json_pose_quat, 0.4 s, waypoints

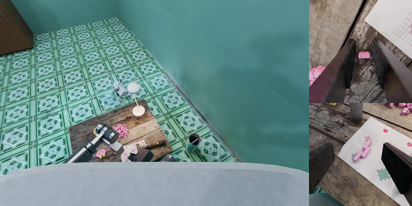R 325 169 54, 40 58 -71, 82 -57 -1, 58. L 386 268 18, -1 0 -100, -56 -83 1, 19. Base. Camera 63 3 984, 60 1 -80, 0 -100 -1
{"right": {"position": [0.325, 0.169, 0.054], "rotation": [0.180, -0.820, -0.428, -0.336], "gripper": 0.058}, "left": {"position": [0.386, 0.268, 0.018], "rotation": [0.001, 0.956, -0.295, -0.007], "gripper": 0.019}, "base": [0.000, 0.000, 0.000]}

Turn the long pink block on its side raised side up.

{"right": {"gripper": 0.057}, "left": {"position": [0.386, 0.267, 0.016], "rotation": [0.002, 0.956, -0.294, -0.007], "gripper": 0.020}}
